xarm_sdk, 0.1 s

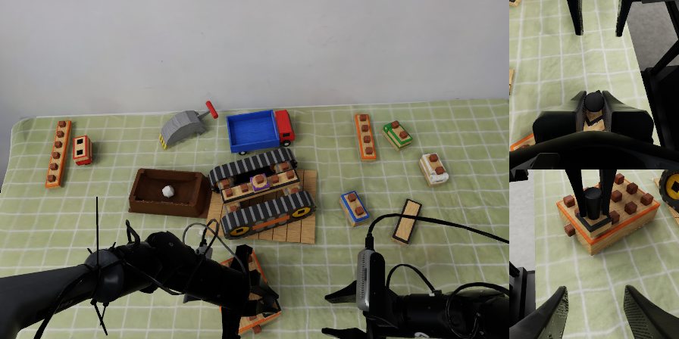R 139 -94 70, 13 78 -62, 98 -17 -1, 45. L 158 9 74, -7 -67 -74, -99 12 -1, 16. Camera 13 -3 711, 54 5 -84, 1 -100 -5
right.set_servo_cartesian([139.4, -93.8, 69.9, -178.7, -52.0, 79.0])
right.set_gripper_position(385)
left.set_servo_cartesian([157.9, 9.0, 73.6, -179.1, -42.0, -97.3])
left.set_gripper_position(134)

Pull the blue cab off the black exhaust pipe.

right.set_servo_cartesian([139.3, -93.8, 69.9, -178.7, -52.0, 79.0])
right.set_gripper_position(388)
left.set_servo_cartesian([158.2, 9.9, 70.6, -179.4, -42.3, -97.0])
left.set_gripper_position(0)
